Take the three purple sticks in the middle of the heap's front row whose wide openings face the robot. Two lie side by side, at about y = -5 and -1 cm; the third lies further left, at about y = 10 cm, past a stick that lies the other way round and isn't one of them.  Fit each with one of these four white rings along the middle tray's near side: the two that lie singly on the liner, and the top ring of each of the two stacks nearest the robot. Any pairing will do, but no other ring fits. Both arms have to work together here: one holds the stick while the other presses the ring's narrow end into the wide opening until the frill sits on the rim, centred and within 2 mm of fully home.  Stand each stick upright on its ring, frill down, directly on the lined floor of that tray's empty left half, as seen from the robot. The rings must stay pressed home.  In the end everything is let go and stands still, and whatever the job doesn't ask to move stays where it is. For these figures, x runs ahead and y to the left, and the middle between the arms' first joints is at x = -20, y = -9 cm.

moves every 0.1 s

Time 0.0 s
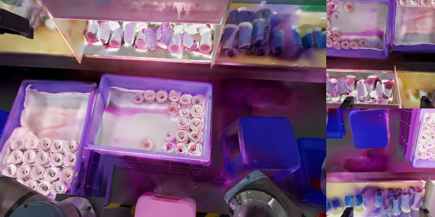C565 R600585319506588547401500511087 L417586336505587549400501509087

R494505503502503503460
R489510506503506505460
R473525514509514513460
R458539521513521519490
R443553528517529526460
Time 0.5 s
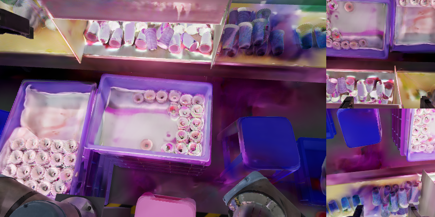C565 R595590322503585552403491521055 L417586336505587549400501509087

R432563532520534532460
R427567534522537535473
R424569534522537536474
R425567533522536535481
R426565531521535534495
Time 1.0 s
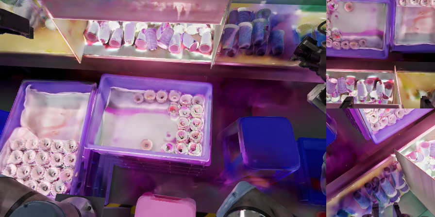C565 R574610333499572569426453548021 L417586336505587549400501509087

R428562529521534533500
R430559527520533533500
R430558527521533533500
R430558527521534533500
R427560530522534533500
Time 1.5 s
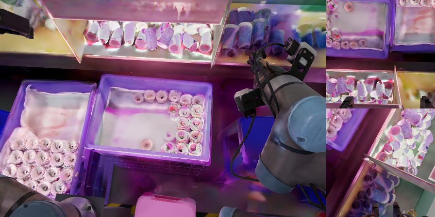C565 R555628342504558582463425555021 L417586336505587549400501509087

R423564533523535534500
R420567541522532530500
R418568548522528526500
R421567558518521518500
R424566566515514511500
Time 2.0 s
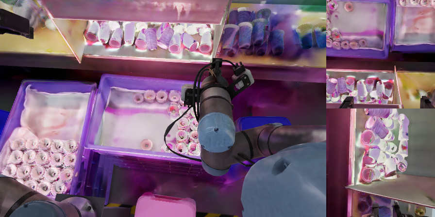C565 R532646356517542589502410543021 L417586336505587549400501509087

R427564572512510505500
R429563577510507502500
R433559576509506500500
R437555573508505499500
R449545559507504499500
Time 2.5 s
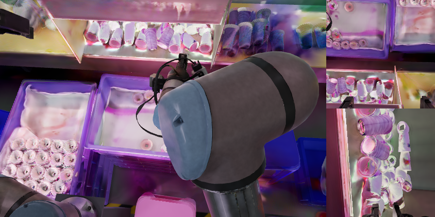C565 R512664379523533592508406532021 L417586336505587549400501509087

R460536546505503499500
R474524530503502499500
R485515518
R492508509
R496504504
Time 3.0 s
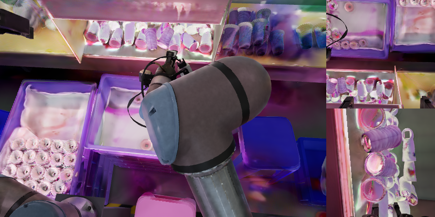C565 R504671388525530592508404529021 L417586336505587549400501509087

R498502502
R499501501
hold
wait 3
R500501503
R501502507
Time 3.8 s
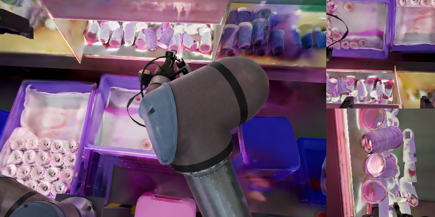C565 R504671389525530592508404529021 L417586336505587549400501509087

R501504516501500500500
R502507525502499500500
R504509534
R505510540503499500500
R506510539
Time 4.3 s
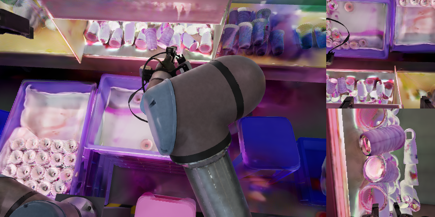C565 R504674396525528593507404527021 L417586336505587549400501509087

R506509537
R507508533
R507508530
R507507526
R506506523
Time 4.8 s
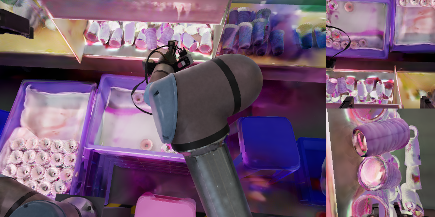C565 R506676406524527593507404526021 L417586336505587549400501509087

R505505518
R504504513
R503503509500500500478
R502502505500500500478
R502501503500500500478
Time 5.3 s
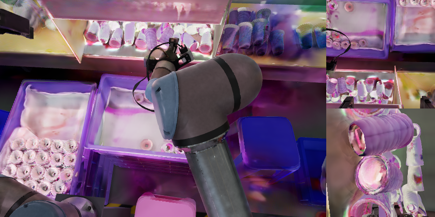C565 R507677410524527593507404526016 L417586336505587549400501509087

R501500502
R501500501500500500488
R501501500500500500492
R501501500500500500492
R501501500500500500492
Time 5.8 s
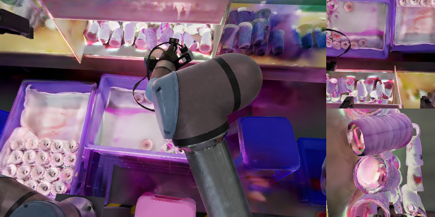C565 R507677410524527593507404526008 L417586336505587549400501509087

hold
hold
hold
hold
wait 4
R500501497 L500506501501503499487
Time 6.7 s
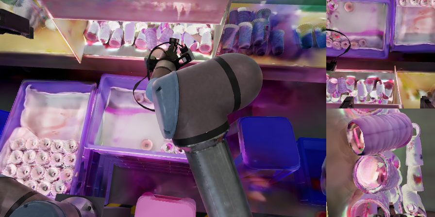C565 R507677410524527593507404526008 L417586336505587549400501509087

R500500495 L500512502501507497487
R500500489 L500530504503517493487
R500500483 L500546507505526490490
R500499476 L498563509508536486500
R499499472 L497575510512544483500
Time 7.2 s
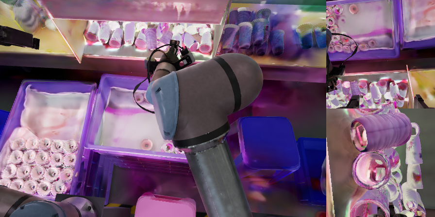C565 R507677407525526593507404525008 L417596337522585548405508529075

R500498467 L495581510515549480500
R500497463 L493583509517552479500
R499491453500499500492 L492581507517551478500
R498486445 L491578507517549478500
R485482438502490501492 L491574507517546478500
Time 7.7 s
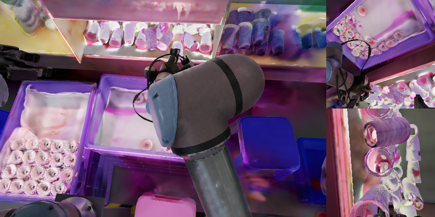C565 R507676395524527593507404526007 L416621340562570536436518575075

R473479434503483503493 L491571507516543479500
R448479434506468504493 L492569507515541480500
R428480434509456506493 L492566508514540481500
R411480434512446507493 L493567508513540481500
R399480433514440508493 L493568508513540481500
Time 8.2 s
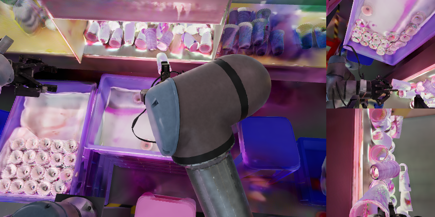C565 R491671376489521597503402522007 L413642342585552512478514597075

R394480432515437508493 L493567507512540481500
R391482430515435508493 L494566506512539482500
R391482428515434508493 L495555505510533484500
R392483427515433508493 L496544503508527487500
R399485429514436508493 L498529502505518491500
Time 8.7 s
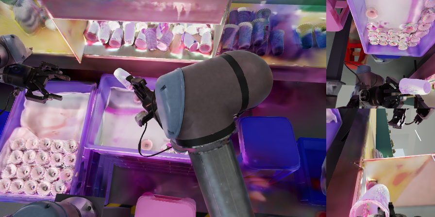C565 R458666356429504570502400508007 L412660344591537484516503599075

R407487431514439507493 L499518501503511494500
R427491443511450506493 L500510500502506497500
R445493455509461504493 L500505500501503498500
R465496470506475502493 L500502500
R479498482503485501493
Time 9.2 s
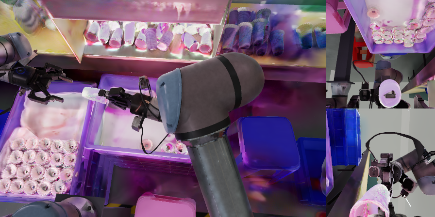C565 R437663341404494528506400499007 L411663344591534478523500597075

R489499489502492501493
R494499494501496500493
R497499497
R498499498
R499499499
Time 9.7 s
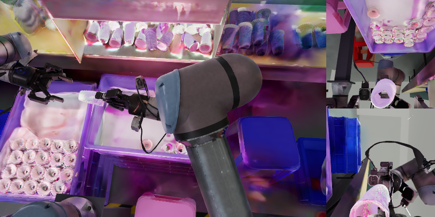C565 R435663339403494523506400499007 L411663344591534478524500597075

hold
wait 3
R499499501499502500493 L504501499
R499500501499504500493 L508502498
R497501501498507499493 L519504496
R497502501497510499493 L530506493
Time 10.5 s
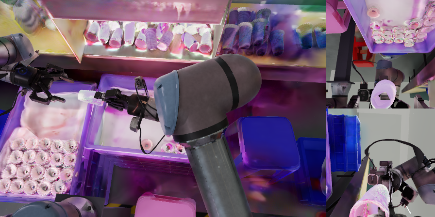C565 R434663339404494526506400499007 L413664344591534478523500597075

R497503500497510498493 L539508491
R497503500497510498493 L546510489
R498503500498507498493 L544509489
R499502500499505499493 L541509490
L532506492
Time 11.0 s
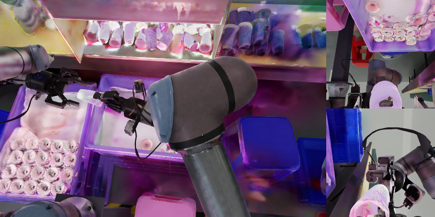C565 R433663339406496535504400501007 L426667341591534478523500597075

L523505494
L515503496500499500460
L509502497500499500460
L505501499500500500460
L502500499
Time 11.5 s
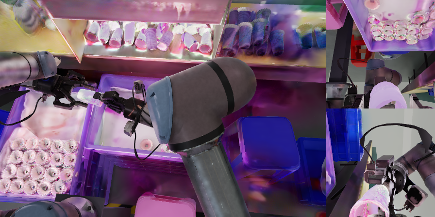C565 R433664339407496536504400501007 L430668340592534478523500597057

L501500500500500500460
L500500500500500500460
L500500500500500500460
L500500500500500500460
L500500500500500500460
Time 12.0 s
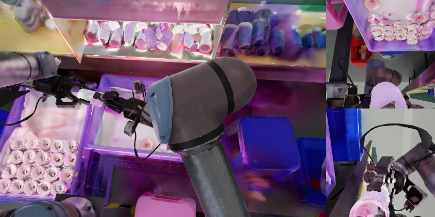C565 R433664339407496536504400501007 L430668340592534478523500597042

hold
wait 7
R500501500500500500514
R500501500500500500512
R500501500500500500512
R500501500499500500512
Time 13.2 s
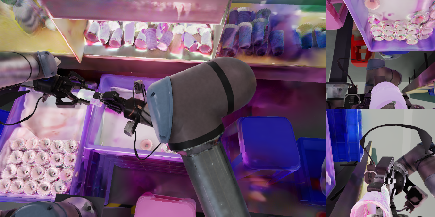C565 R433664339407496535504400501016 L430668340592534478523500597042

R500500501499500500507
hold
hold
hold
hold
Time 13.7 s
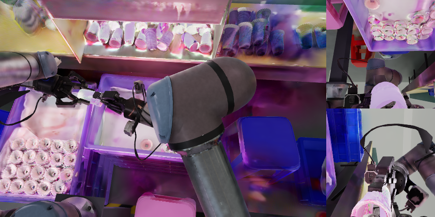C565 R433664339407497535504400502019 L430668340592534478523500597042

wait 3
R504500499
R508502498
R520506496500501498500
R530511493500501497500
R546522494499505489500
R559531495497508481500
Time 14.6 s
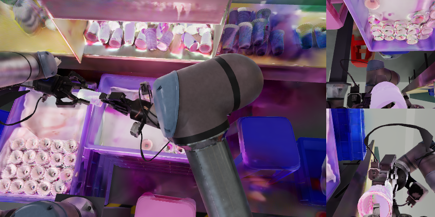C565 R440666338407500537501400502019 L430668340592534478523500597042

R570546495495512470540
R578558495492514460540
R570564493491508454540
R561568490490502451540
R542566486489491452540
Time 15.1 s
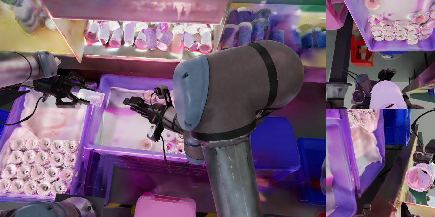C565 R460682338419538545463408511050 L430668340592534478523500597042

R526564484488482453530
R513562483486475454516
R505560482485470455515
R500560482483466453507
R499561482482464451500
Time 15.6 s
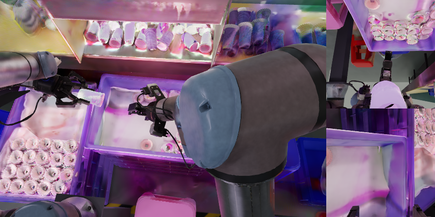C565 R465701335440578520422438507073 L430668340592534478523500597042

R498562481480461448500
R499563481479459446500
R501563480481460449500
R503564479482463453500
R505562479486471464500
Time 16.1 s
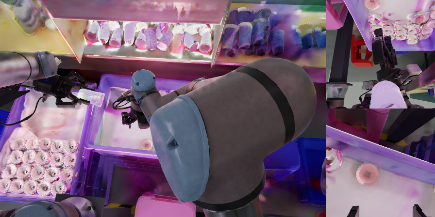C565 R464721330486598487403484480073 L430668340592534478523500597042

R507561480490480474500
R507552484494487484500
R506543487497493491500
R504529491498496496500
R503519494
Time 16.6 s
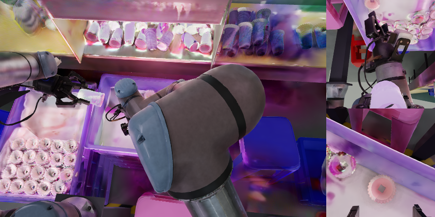C565 R466735326506598480405499467073 L430668340592534478523500597042

R501511497
R501506498
R500504499
R500503499
R500502499
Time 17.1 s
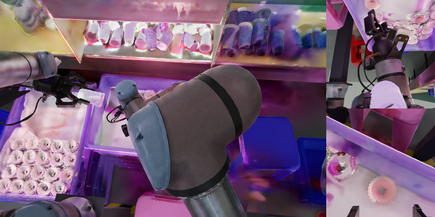C565 R466736325506598480406499467073 L430668340592534478523500597042

hold
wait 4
R501503498
R501507497
R504517492501500500500
R506526487502500500500
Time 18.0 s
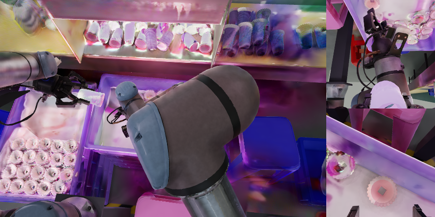C565 R467738324506598480406499466073 L430668340592534478523500597042

R507533484
R508537483
R507537485
R506535487
R505530490
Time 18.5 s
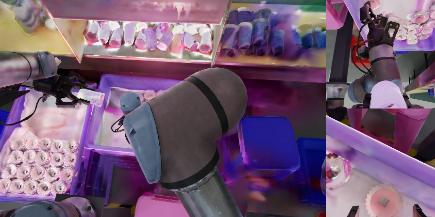C565 R468749320506598482406500466073 L430668340592534478523500597042

R504526492
R503519494
R502514495
R501509497500500500460
R501506498500500500460
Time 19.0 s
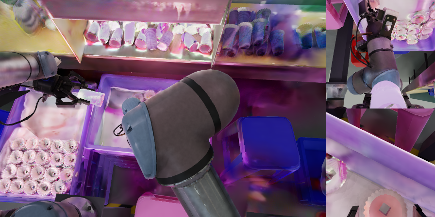C565 R469754319506598482406500466073 L430668340592534478523500597042

R501503498500500500460
R501502499
R501501499500501499460
R501501499500501499460
R501501499500501499460
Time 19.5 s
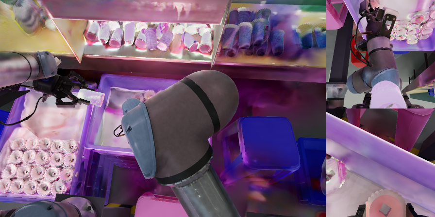C565 R469755319506598482406500467057 L430668340592534478523500597042

R501500499500500500460
hold
hold
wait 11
R499497501
R499495501
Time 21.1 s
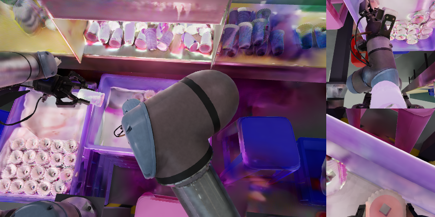C565 R469755318506598482406500467057 L430668340592534478523500597042

R499485501
R500477501
R500461504
R499448507
R499434512502499502490
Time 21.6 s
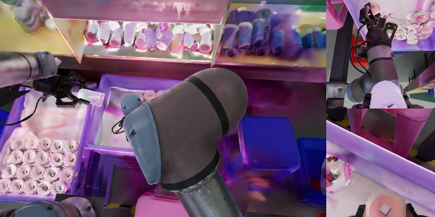C565 R469746320506598482406500467057 L430668340592534478523500597042

R499424516504497504490
R501424517513492511490
R502427517521488518490
R504432516531483526490
R506436514538479531490
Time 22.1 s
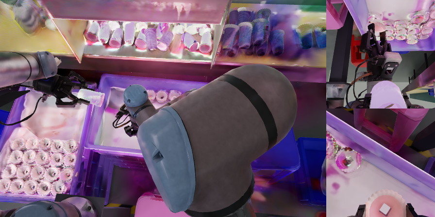C565 R469724325493600498410492458057 L430668340592534478523500597042

R507438512543476535490
R508438511545475536490
R508437510547474537490
R509435509548474538490
R504432509549474540490
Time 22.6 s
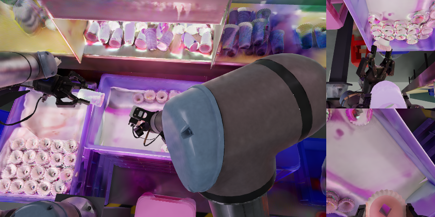C565 R470707330452581533428486432057 L430668340592534478523500597042

R499428510550473542490
R481425511548472546490
R464424512545471550490
R448432509538471549490
R438442506530470547490
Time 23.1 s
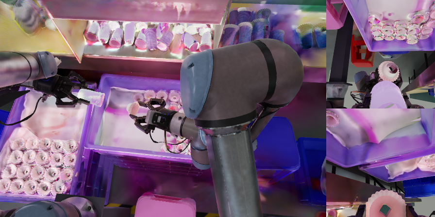C565 R462684336413528542455495411056 L430668340592534478523500597042

R445459500522474537490
R454473497515479528490
R469486495509485518490
R481494496505491510490
R490498497502495505490
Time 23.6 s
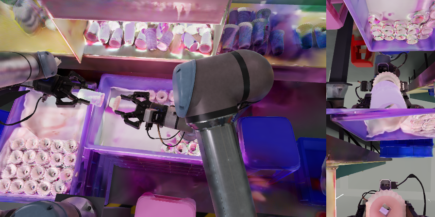C565 R450675336403496525475500403056 L430668340592534478523500597042

R495500498501498502490
R497501498
R498501499
R499502499
hold
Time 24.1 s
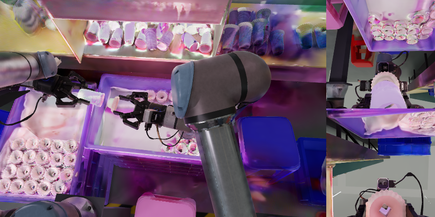C565 R449675335403494524476500403056 L430668340592534478523500597042

hold
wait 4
R498498500
R495496501
R489491502
R484487502500499500490
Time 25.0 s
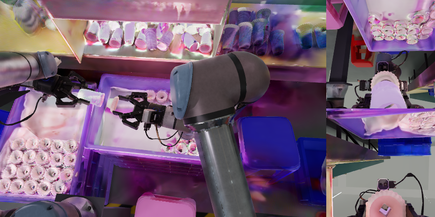C565 R448675335403495524476500403056 L430668340592534478523500597042

R480486504
R478486504
R479488505
R480490505
R483492504
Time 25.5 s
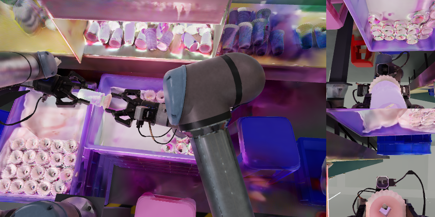C565 R442671336403495523477500403056 L430668340592534478523500597042

R485494504
R488495503
R489495503
R492496502
R492496502
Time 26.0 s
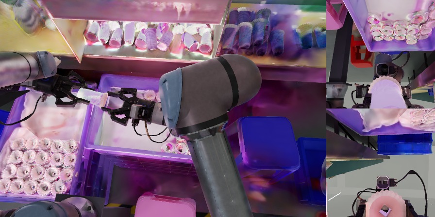C565 R439671337403495524476499403057 L430667340592534479523500597042

R494496501
R495496500
R496496500
R497496500
R497496500
R498496500
R498496500
R498496499
R498496499
R498496499
R498496499
R498496499
R498496499
R498496500
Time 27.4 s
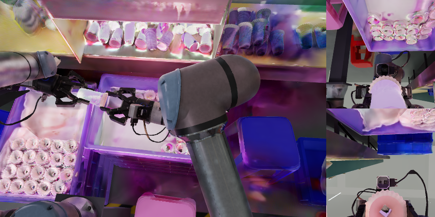C565 R438670338403495524476499403057 L430667340592534479523500597042

R498497499500500501514
R498497499500500501513
R498497499500500501513
R498497499501499501513
R498497499501499500512
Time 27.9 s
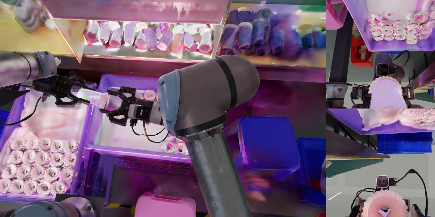C565 R437670337403494524476499403070 L430667340592534478523500597042

R500498501
hold
hold
hold
hold
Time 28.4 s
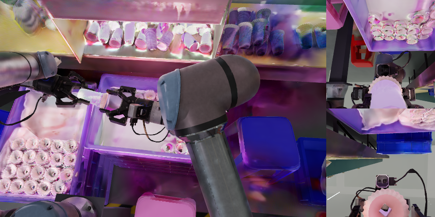C565 R437670337403494523477500403070 L430668340592534478523500597042

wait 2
R504502499
R508503498
R519506498498502502500 L500504499501500503490
R528509497497503503500 L501509499502500507490
R537509507489510508500 L502524497504501517490
R543509517483516514500 L502537495506502527490
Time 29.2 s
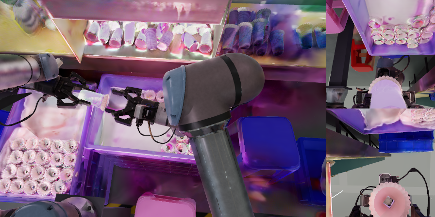C565 R444671338404492526474496404070 L431670339589540478523501597042

R547504532473525522460 L503556494509502540490
R550500544466532530460 L502570494512501550490
R552497553461537535460 L501582496515500559490
R554495558458540539490 L499588498517499565490
R555495560456541540462 L498591501519498567490
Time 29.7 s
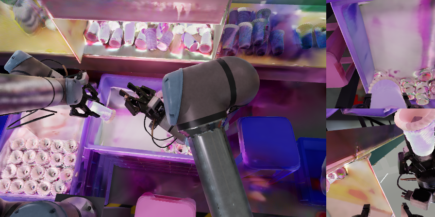C565 R458670352423482561452454425038 L432693336555581481526504596042

R556496561455542541477 L497590503520497567490
R556498561455543541491 L497592505519497557490
R555498561455543540492 L498594506518498547490
R554499560455543540500 L499594505513499532490
R554500558456543539500 L499595503509500520490
